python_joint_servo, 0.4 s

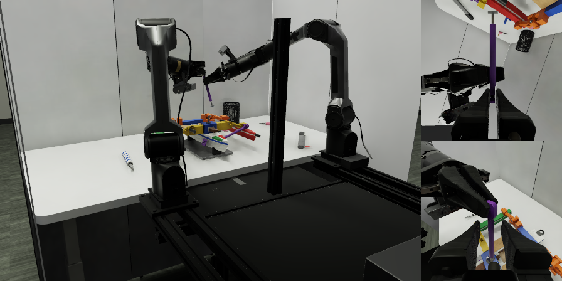R joints 19 100 -68 82 45 -94, 374 -20 265, 33 86 -39, 89 -42 -18, 28. L joints -18 99 -70 88 -49 94, 380 0 293, 32 -91 -26, 87 39 -30, 6. Camera -816 626 453, 84 -46 -29, -49 -87 -1
right.servo_j([0.331, 1.742, -1.182, 1.436, 0.789, -1.646])
right.gripper.move(0.028)
left.servo_j([-0.307, 1.731, -1.214, 1.533, -0.849, 1.645])
left.gripper.move(0.006)

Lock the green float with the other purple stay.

right.servo_j([0.332, 1.742, -1.182, 1.438, 0.789, -1.647])
right.gripper.move(0.000)
left.servo_j([-0.307, 1.730, -1.215, 1.534, -0.848, 1.645])
left.gripper.move(0.000)
